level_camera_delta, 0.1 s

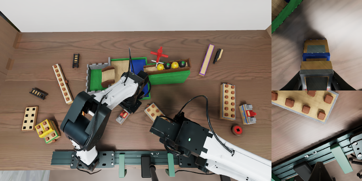R 134 661 21, 0 100 0, 88 0 -48, 0. L -54 753 175, -15 97 -20, 79 0 -61, 31. Camera 806, -2 94 34, 100 2 0

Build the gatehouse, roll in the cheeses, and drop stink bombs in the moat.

R500500500500500500500 L500504500499500501487
